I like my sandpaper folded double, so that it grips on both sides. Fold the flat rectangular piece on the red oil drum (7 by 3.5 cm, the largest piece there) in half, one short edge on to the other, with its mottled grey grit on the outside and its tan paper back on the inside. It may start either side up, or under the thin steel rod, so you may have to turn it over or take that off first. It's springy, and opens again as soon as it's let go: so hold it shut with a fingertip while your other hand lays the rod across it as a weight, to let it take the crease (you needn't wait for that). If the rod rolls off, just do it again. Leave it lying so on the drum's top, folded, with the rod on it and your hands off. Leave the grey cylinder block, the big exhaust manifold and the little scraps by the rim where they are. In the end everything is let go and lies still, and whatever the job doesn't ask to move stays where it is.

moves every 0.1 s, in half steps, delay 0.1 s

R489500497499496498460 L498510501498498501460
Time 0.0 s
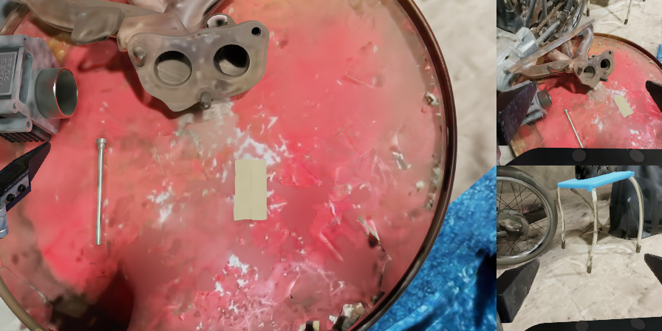C571 R608635349491526596600502509102e622627187 L440599298533558574590504457102e436565155

R477500493497492497460 L497522503496494501460
R469500491497492497460 L499528504494494500460e490462497
R469500491497492497460e534490500 L501528502494494500460e488448498
R468502488497490497462e540488500 L500532500491494502460
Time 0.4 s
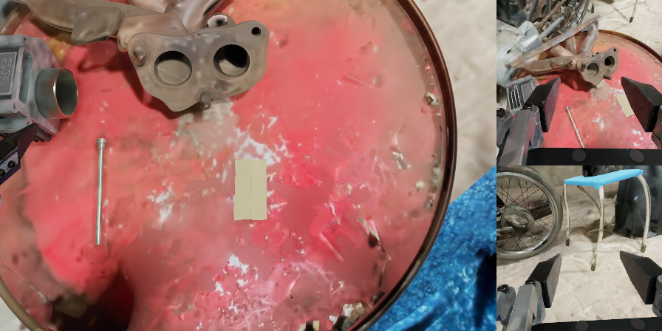C571 R604635348488528595599501513055e623627187 L439602298529560574592503461055e435562155

R470502489497490495475 L502530501491494502472
R467502490497490497489 L501528502493494502487e486460506
R471502491497492497500 L503524503494496500500e486448506
R473500492497492495500 L502528499492496500500
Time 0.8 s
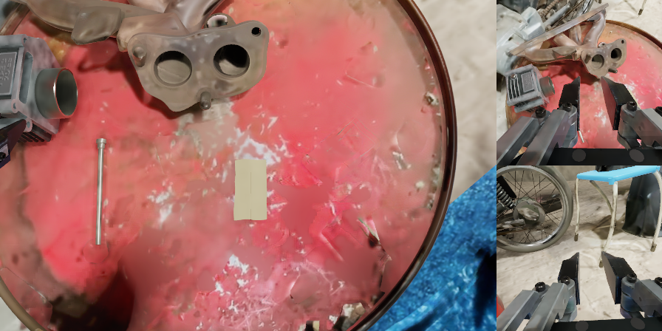C571 R598636346482530594598499519024e629625187 L439608299525564572594502466021e433556156

R471498491497492495500e525492506 L499526502494494500500
R471498491497492497500e527492506 L499528502494494500500e486462512
R469498491499490498500 L501528502494494500500e483454516
R469498491499490496500 L500532500491494503500
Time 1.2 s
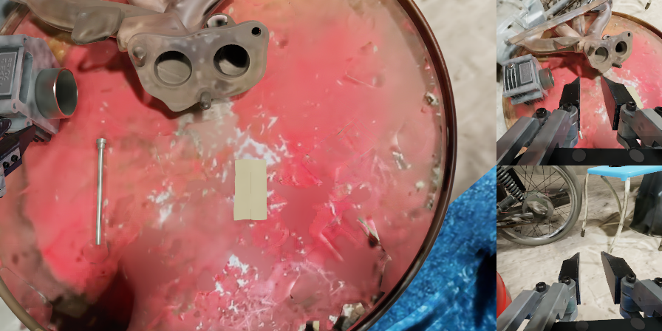C571 R592636344478533592597497524023e632624188 L438613300522567571595501470021e430550158

R469498491497490495500 L501528502493494502500
R469498493497490497500 L503528503494496500500
R473496494499492498500 L501524502494496500500e487478517
R473498492497492497500 L501524502494494500500e484476518
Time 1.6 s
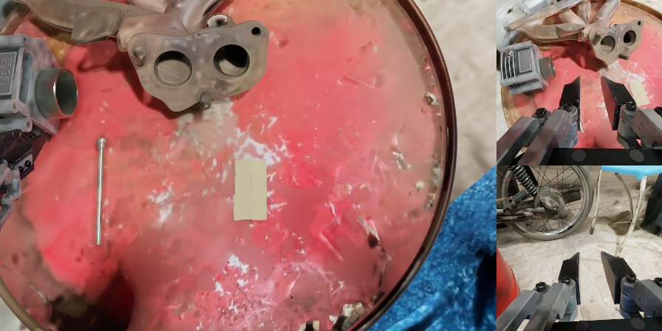C571 R587636342473535590595495531023e635623189 L437619300518571568597501474021e428547160

R471500491497492495500e529490515 L498526501493494502500
R471496491499492496500e532488518 L502528501494494500500
R467498490497490497500 L501528502494494500500
R467498490497490497500 L501528502494494500500
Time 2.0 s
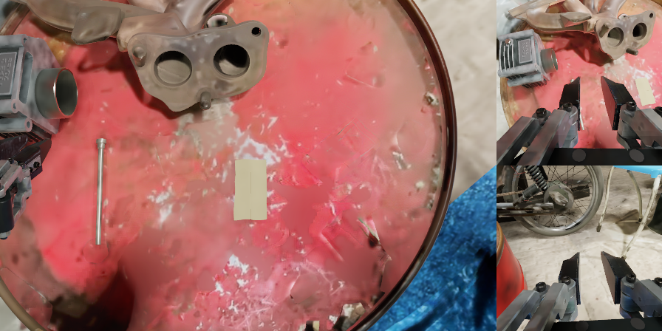C571 R581637340468539587593493537023e639622192 L436624301513575565598501480021e425545164

R469498493497490495500 L501528504494494500500e482488524
R469500491497492495500 L501528502494494500500e482484524
R475498492499492498500e526490518 L500526500494496500500
R473498492499492498500e531488522 L498524501494494500500
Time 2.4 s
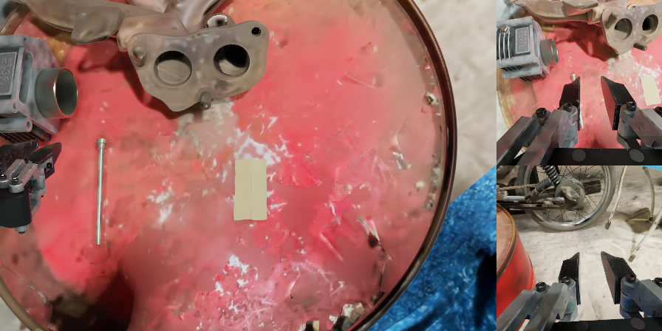C571 R575637338465541584591492542023e641622195 L436629302510577563599500484021e422544167

R475498494499492496500 L495528503493492502500
R467498490497490497500 L497528503494494500500
R469498491497490497500 L499528502494494500500
R469496491497492495500 L495528503493492502500e483494528
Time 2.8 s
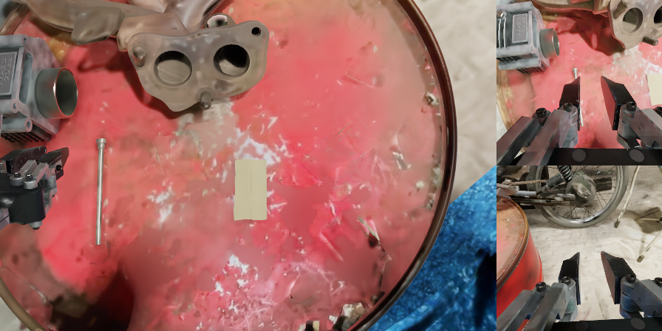C571 R570637337461543581588491547023e645620199 L435634302506580560599500489021e420544171

R469500491497492495500e527488529 L499528504494494500500e483492530
R469498491499490498500e532484533 L498528501494494500500
R475498492499490496500 L496526501494494500500
R473498492497492497500 L499524504494496500500
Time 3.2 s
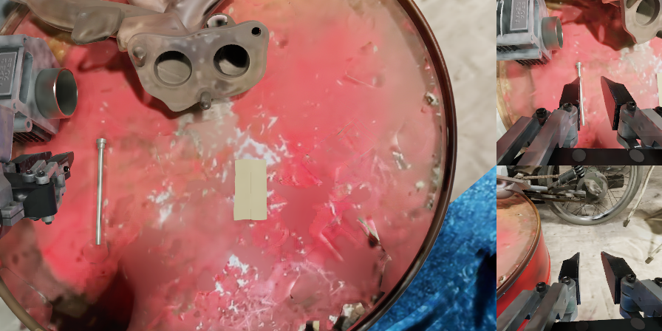C571 R564637335457546577584489553023e649618204 L434640303503582557600501494021e417544177

R471498491497492497500 L496524505491496502500
R469496493499492498500e521488534 L496526505491496502500
R469498491499490498500e528482540 L498524506494496500500
R471498491497490495500 L496526505494494500500
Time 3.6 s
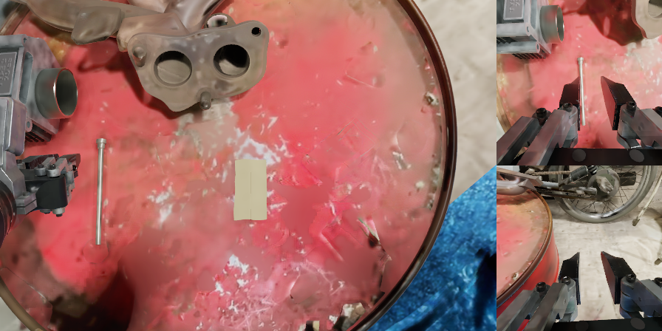C571 R558638333454549574581489558023e651617209 L434645304501585552600501497021e414545183

R469498491497490495500 L496526505491494502500
R469498493499490496500 L498526506491496502500
R475500492499492496500 L498522506494496500500
R475502492497494497500e531470549 L496520505494498500500
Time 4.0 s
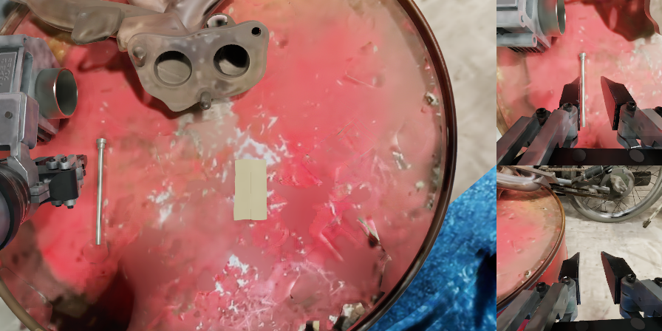C571 R553637331451551570577488563023e654614216 L433649305499588548600501501021e412546188

R475502492497492495500e529466555 L495518509492500500500
R473498494499490496500 L497520510491500502500
R471500491497490495500 L495520511491498502500
R472502489497490495500e519468556 L500520508490500499500
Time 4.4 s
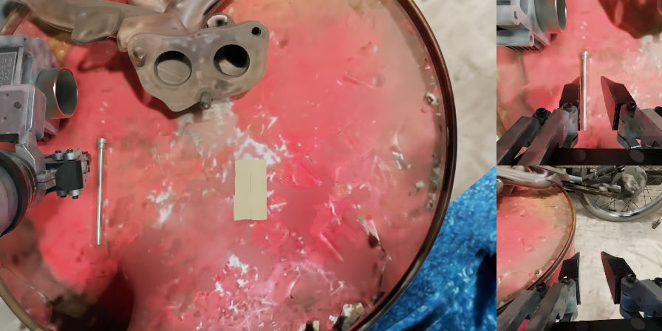C571 R547638329448554566573488567023e658610225 L433653306498590543600502501021e410546195

R475500492499490496500 L495520511489500501500
R473502494497492495500 L495520511491500502500
R475502492497494497500e508472548 L497516510494500500500
R476500495499492496500 L496518507492498500500
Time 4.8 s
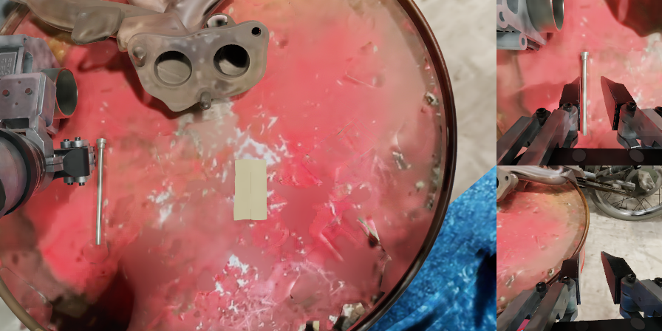C571 R542638327446557562569488571023e661605235 L433657308498593537600501501021e408547203

R477506493497490495500 L495520509489500501500
R471506491497490497500e500474548 L497520511489500501500
R471504493497492495500 L497520511491500502500
R473504494497492495500 L495520511491500502500
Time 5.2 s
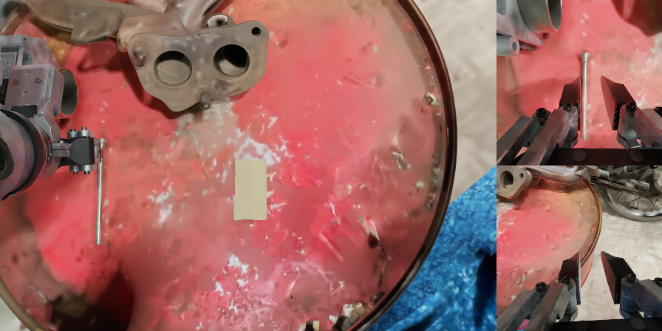C571 R537639326444560557564488576023e661600243 L433661310498595531600501501021e407547210

R471504493497490495500 L495520509490500499500
R473506494497490495500e495472544 L495520509489500501500
R478502496499492496500 L496516507491500502500
R476504495499492498500 L498510501
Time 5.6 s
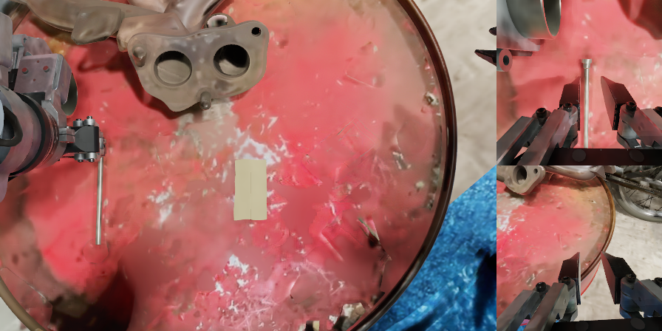C571 R531640324442563552558488580023e659595252 L433665312498597525600502501021e407546218

R473508492497492497500 L496504499
R473510492497492495500e489470545
R475508494499492496500e488468547
R472508496499490496500
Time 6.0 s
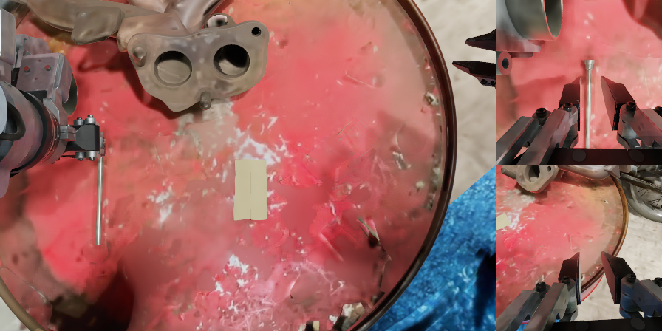C571 R525641322440565547553488584023e657592259 L432665312498597524600502501021e407546220

R473508494497490495500
R473508494497492497500
R478508496497494497500e487464542
R479510494497492497500e487454548
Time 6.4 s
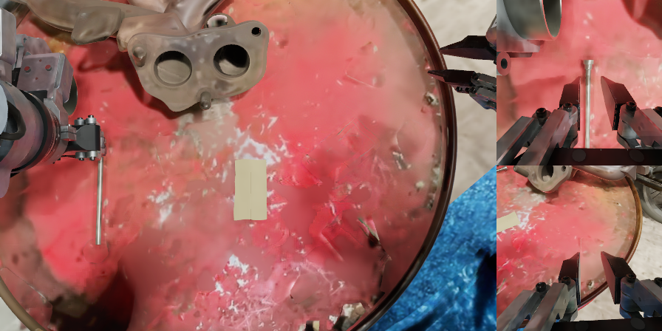C571 R520643320439567541548490587023e653589265 L432665312498597524600502501021e407546220

R478506497500490494500
R473510494497492495500
R471510493497492497500e476468539
R475510492497490497500e477456543
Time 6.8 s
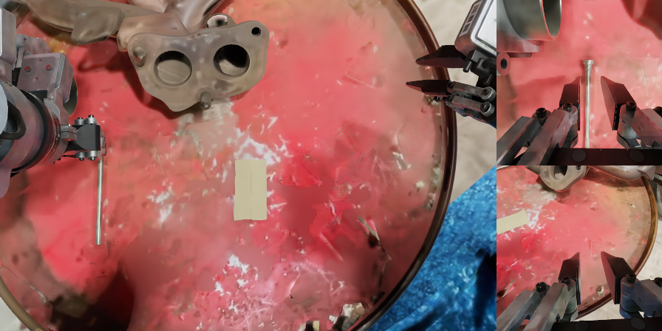C571 R515645319438569537543490590023e650584272 L432665312498597524600502501021e407546220

R478508497500490494500
R474510496497492495500
R477508493497494497500e473466534
R478508496499494496500e474454538
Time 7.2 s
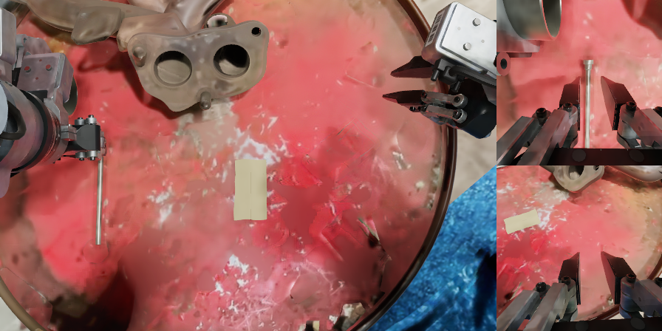C571 R510646317438572532537491592023e645579279 L432665312498597524600502501021e407546220

R478508497500490494500
R475510494497490495500
R476510497497492495500
R475510494497492497500e462454535
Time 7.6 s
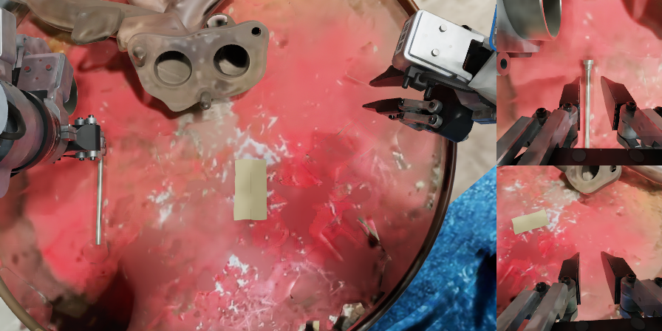C571 R505648316438574527531492595023e639573285 L432665312498597524600502501021e407546220

R475508494497492497500e459442538
R479510500500490494500
R480508498499492496500
R478508497499494496500e464464523
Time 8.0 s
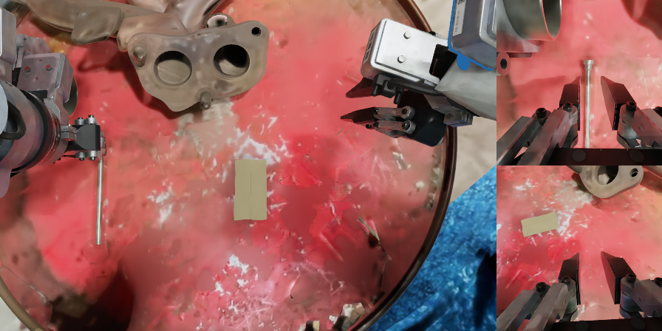C571 R499649314439576521525494597023e632565290 L432665312498597524600502501021e407546220

R476510495497492495500e457456525
R475508499499490496500
R477510499499492496500
R474510496499492498500
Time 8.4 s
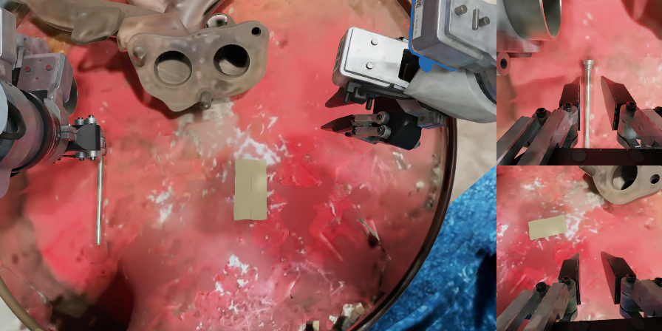C571 R494651312440578516519495598023e624560294 L432665312498597524600502501021e407546220

R475510494497492497500e456470516
R476510497497492495500e454466515
R481506501500492494500
R481512501499494496500
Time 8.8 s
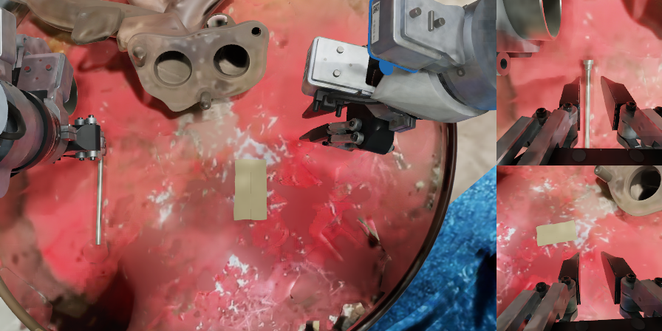C571 R489653310441580511513497599023e617557297 L432665312498597524600502501021e407546220

R480516498499494498500
R478518497499494498500
R478520496499494498500
R478518496499496498500
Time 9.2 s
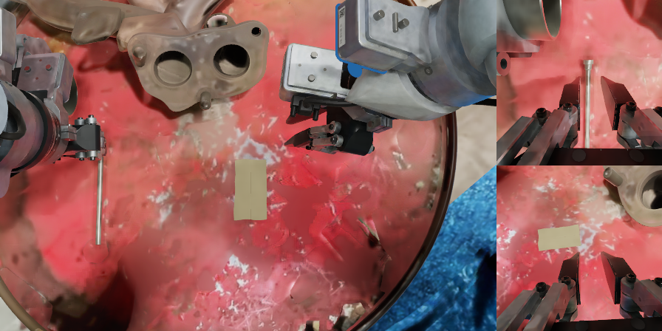C571 R485656310442581507509497600023e611557298 L432665312498597524600502501021e407546220

R482516497497496497500
R485516495e472498502
R492512500
R494510500500498500500
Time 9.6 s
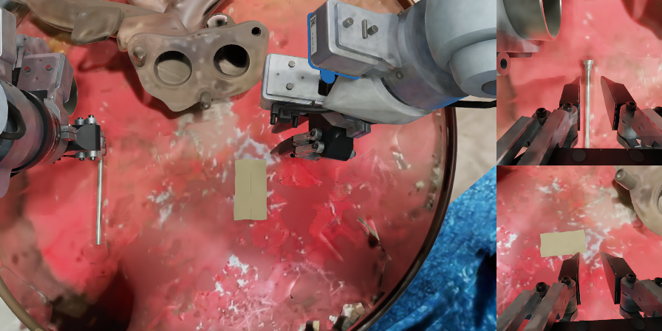C571 R481658309443582504506499600023e605557298 L432665312498597524600502501021e407546220

R491510503
R491514502
R490514497500498500500
R493512496
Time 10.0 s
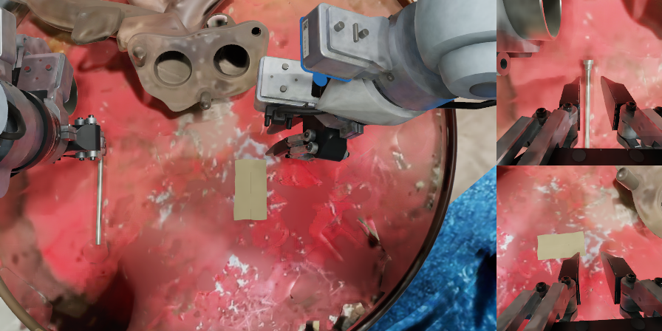C571 R480660309443582504505499600023e603558298 L432665312498597524600502501021e407546220

R492510498498498499500
R492510498
R492508500
R493510496
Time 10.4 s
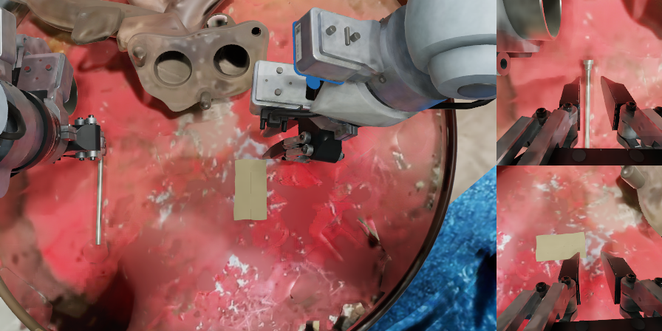C571 R478662309443582503504499600023e603561298 L432665312498597524600502501021e407546220

R493510496
R493508496498498499500
R493508496
R490508497
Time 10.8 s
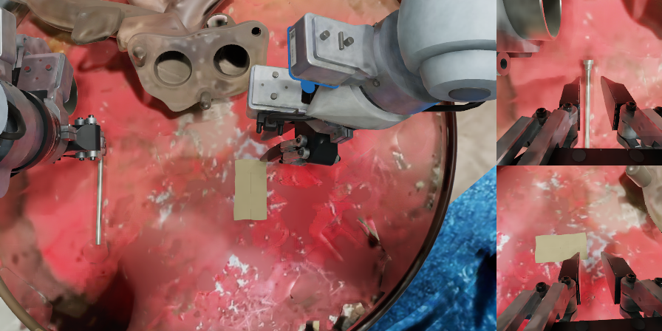C571 R478664309443582502504499600023e603565297 L432665312498597524600502501021e407546220

R491510495
R491508495
R493508496498498499500
R495504496
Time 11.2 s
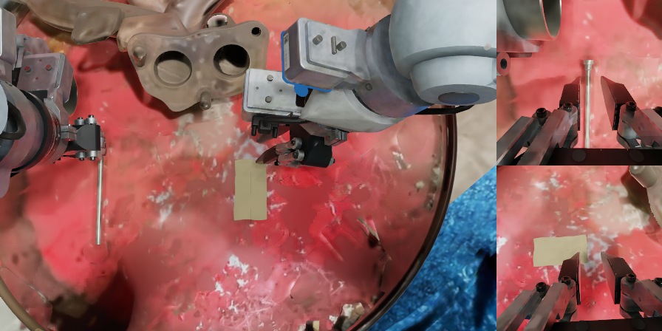C571 R476665309444583502503500600023e602570296 L432665312498597524600502501021e407546220

hold
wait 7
L500504500
L500508500
L498510499
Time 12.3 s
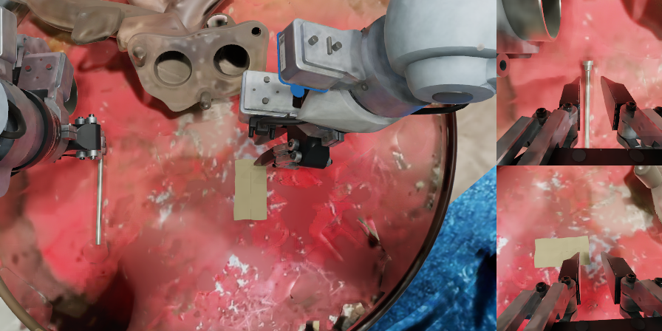C571 R476666309444583501503500600023e602572295 L432666313498597523600502501021e407546221

L496508499
L496508499
L498508499
L498510499
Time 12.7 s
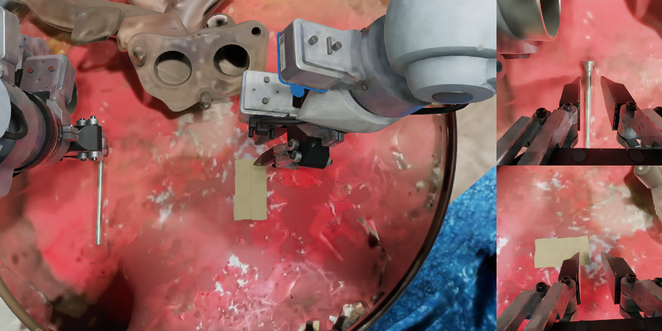C571 R476666309444583501503500600023e602572295 L432667313498597523600502501021e407546221

L498508499
L498508499
L498508499
L498510499
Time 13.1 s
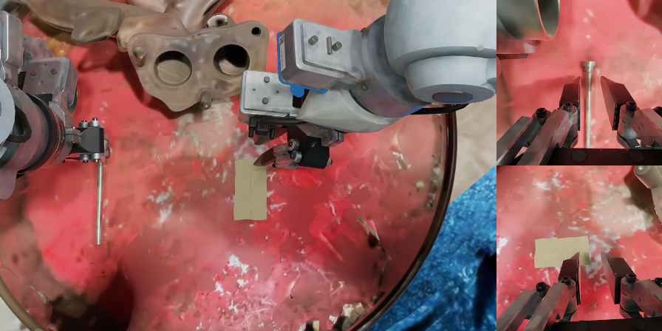C571 R476666309444583501503500600023e602572295 L432668313498597523600502501021e407546222

L498510499
L498510499
L498510499
L498510499
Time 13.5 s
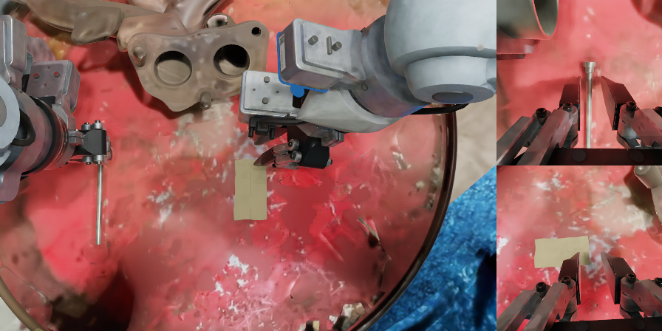C571 R476666309444583501503500600023e602572295 L432670313498597523600502501021e407547223

L499510498
L500500500
L500500500
hold
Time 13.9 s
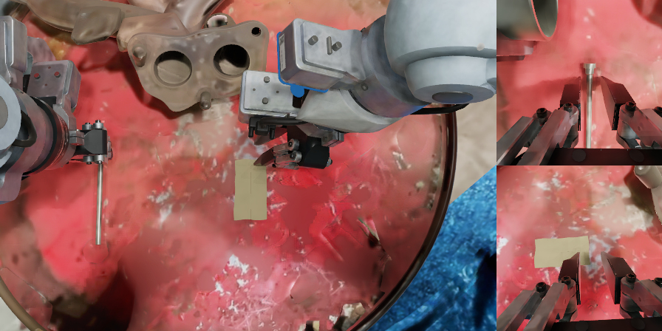C571 R476666309444583501503500600023e602572295 L432670313498597523600502501020e407547223

hold
hold
L500500500
L500500500500500500480
L500500500500500500480
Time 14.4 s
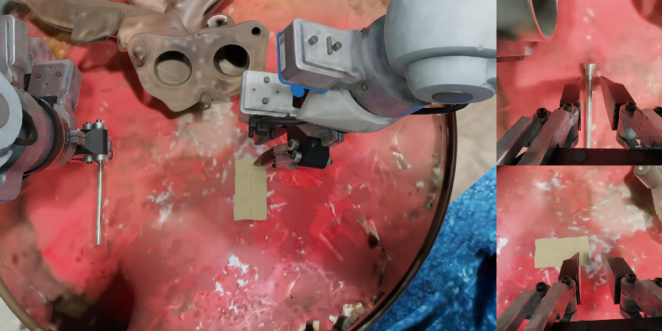C571 R476666309444583501503500600023e602572295 L432670313498597523600502501016e407547224

L500498500500500500489
L500498500500500500494
L500498500500500500494
L500500500500500500494
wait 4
R498506501
R496512501502500499500
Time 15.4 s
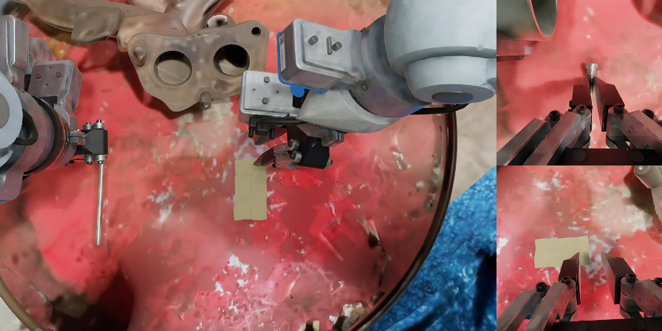C571 R476666309444583501502500600023e602573295 L432670313498597523600502501007e407547224

R494514498
R495508496
R498506499
R499508502
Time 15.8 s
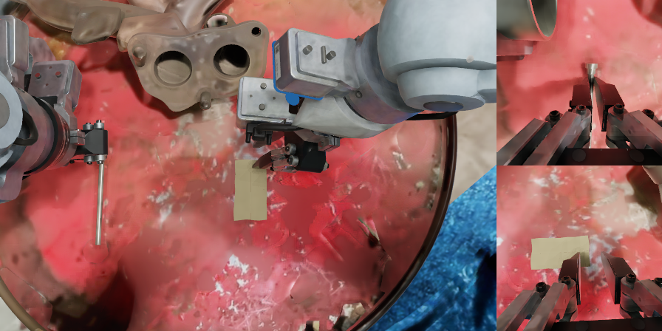C571 R475668309444583502502499600023e602578293 L432670313498597523600502501007e407547224

R500512500
R500512500
R500510500
R500500500
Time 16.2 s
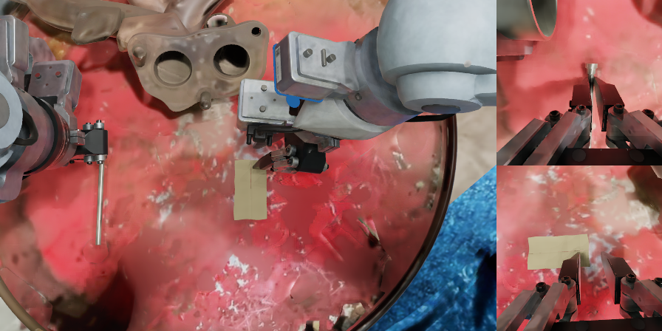C571 R475670309444583502502499600023e602580292 L432670313498597523600502501007e407547224

R500500500
hold
hold
hold
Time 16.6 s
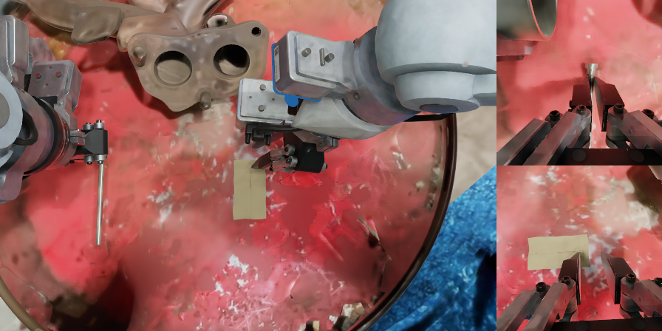C571 R475670309444583502503499600023e602580292 L432670313498597523600502501007e407547224

hold
R500502500500500500478
R500504500500500500478
R499504502500500500487
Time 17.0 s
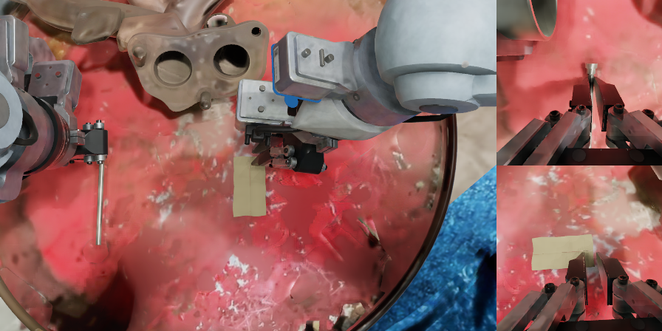C571 R474670309444583502502499600009e602581292 L432670313498597523600502501007e407547224

R500502500500500500492
R500502500500500500492
R502502501500500500492
hold
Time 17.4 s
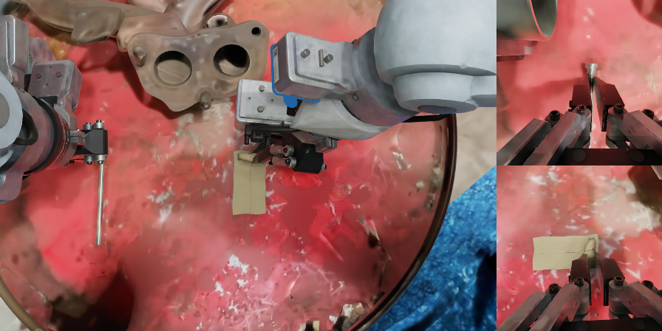C571 R474670309444583502502499600009e602582291 L432670313498597523600502501007e407547223

hold
hold
hold
R500500500
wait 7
R500498500 L501488498502498499494
L502476494505494497494
R500496500 L503468497505494497494
R500494500 L506472500505496497494
R502494499500506500492e505486506 L511476497504486495494
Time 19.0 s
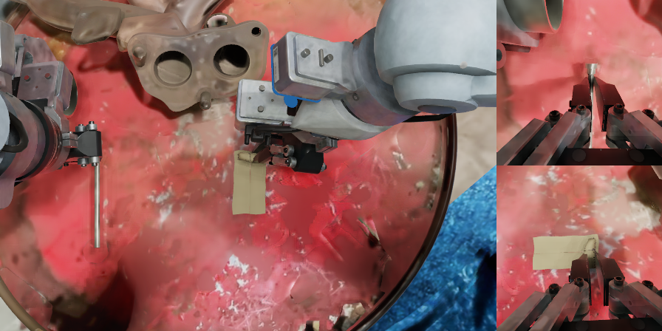C571 R474670309444583502502499600009e602582291 L432667312498597525600500504007e407545219

R504492499500512500492e508484507 L512478493504476493494
R507494498502512501492 L516482496505472491494
R509494498502514501492 L518488495503468489494e501512475
R506494493499516502492 L519490493502468488494e501516475
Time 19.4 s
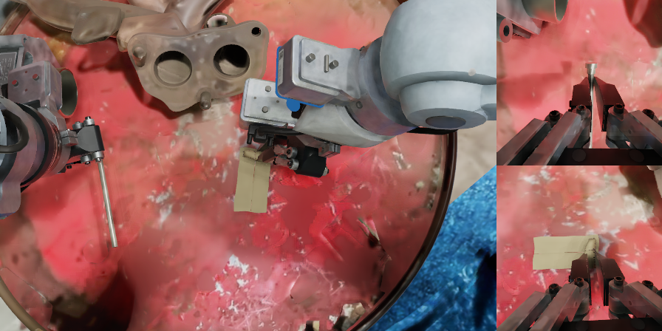C571 R476670309445583507511499599009e604581292 L434663310499596527597495523007e407545215

R503494490499516502493e507492504 L520490496504468487494
R503494490499516502493e504482507 L518490495504468487494
R506494495502514501493 L516494490502466488494
R501494496501508502493 L517494493501466490494
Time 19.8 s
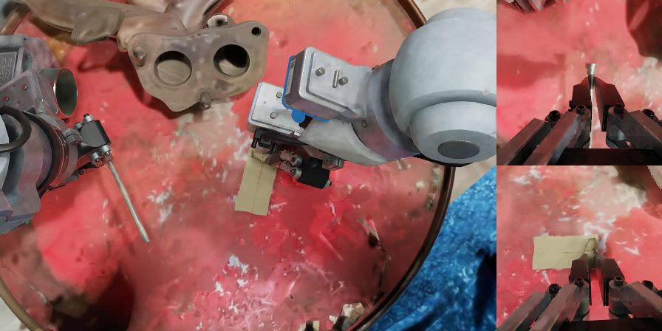C571 R478670309446583514524499597009e605581291 L437661309501596529588485546007e407547211

R497494495e494470513 L519496493500468492494
R496494499e488454519 L521500494501468498494
R497492503 L523504494499468502494
R495494503 L524502497498484499494
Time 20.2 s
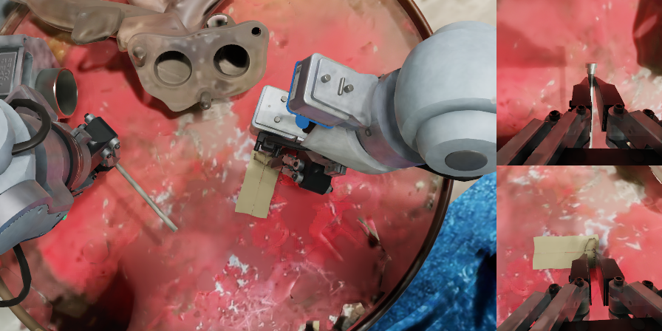C571 R479670308446583515526499596009e605578293 L440661308495596529570482569007e407547212

R494492500 L520502498498486501494
R497496497e486466512 L513504498497478503494
R496496499e485460514 L521504498498480501494
R502498507 L517504499499482502494
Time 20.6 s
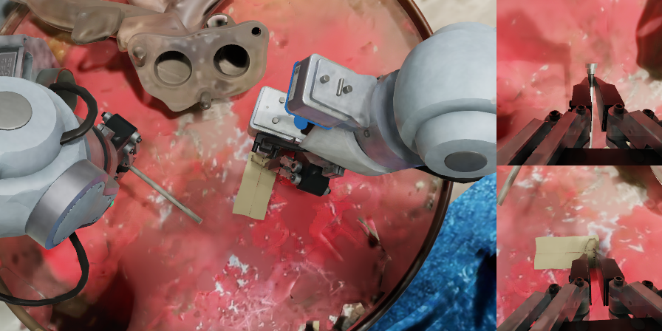C571 R478669307446583515526500597009e604576294 L442662307491596527561484577007e407547217

L516504496499482504494
L516506494497484503494
Re489476507 L516504496498486501494
Re489476507 L511504497498488501494
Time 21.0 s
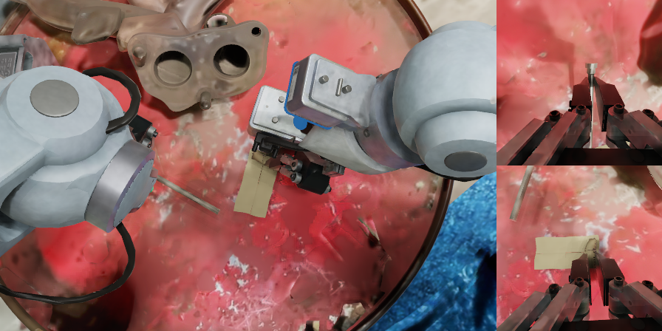C571 R478669308446583515526500596009e603573295 L445663307485596524549487586007e407547224

L511504497498488501494
L511504497498486501494
L511504497499486502494
L511504497499488502494
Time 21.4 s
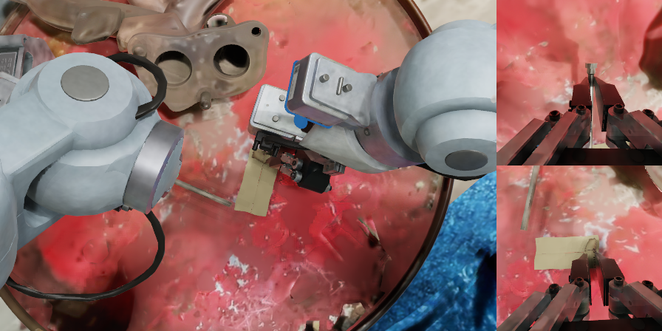C571 R478669308446583515526499597009e603571295 L446663306481596521540488591007e408547229

L512504495498488501494
L511504497498488501494
L511504499498488501494
L508502500499486502494
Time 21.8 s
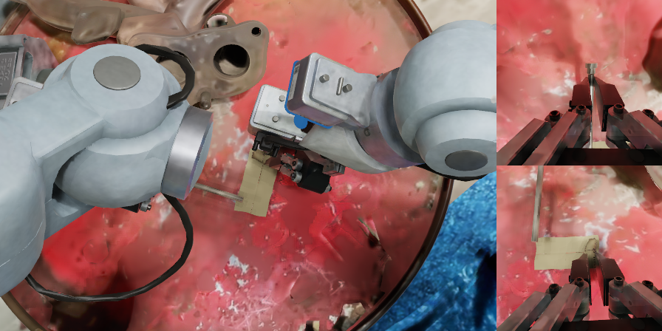C571 R478669308446583515526499597009e602571295 L448664305479596518532490594007e409547234

L508502502499486502494
L506502502499494502494
L501500504
hold
